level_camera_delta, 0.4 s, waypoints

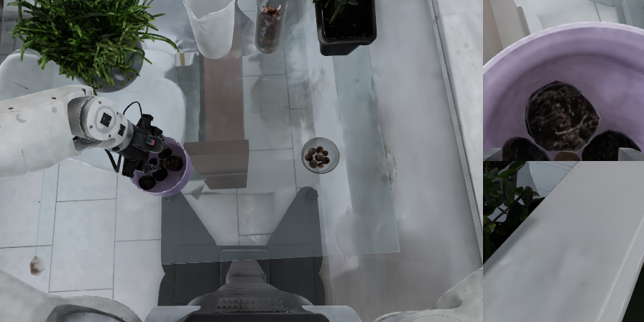R 514 446 404, -41 56 72, 87 -1 49, 79. L -212 758 187, 30 95 -8, -26 0 -97, 51. Camera 855, 0 97 22, 100 0 0

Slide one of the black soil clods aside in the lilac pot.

R500500500500500500501 L520544496500500500501
